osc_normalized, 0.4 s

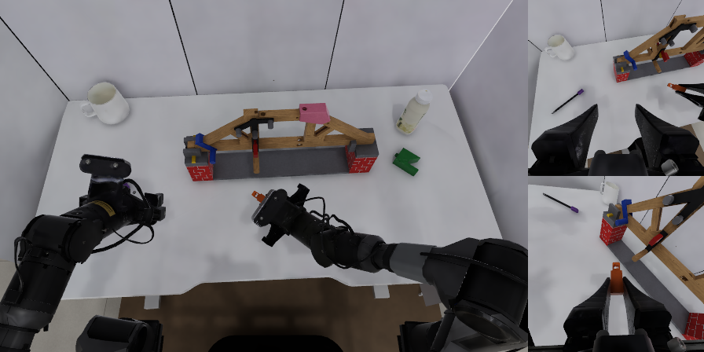R 278 29 123, 60 54 -59, 78 -55 29, 18. L 238 267 249, 60 -11 -79, -16 -99 2, 59. Camera -5 23 834, 44 2 -90, 1 -100 -2

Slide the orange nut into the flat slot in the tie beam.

[0.187, -0.151, 0.029, 0.182, 0.005, -0.409, 1.00, 0.000, 0.000, 0.000, 0.000, 0.000, 0.000, -0.21]
